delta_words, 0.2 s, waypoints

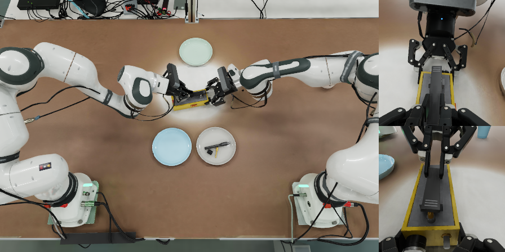R 67 1036 549, -83 54 -16, -19 0 98, 71. L -3 977 538, 79 61 7, 18 -12 -98, 19. Camera 1055, -1 94 35, 100 1 0

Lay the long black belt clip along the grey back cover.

R down 10 tipaway 0 close 40 L right 2 up 1 near 1 tipaway 3 tipleft 2 close 19
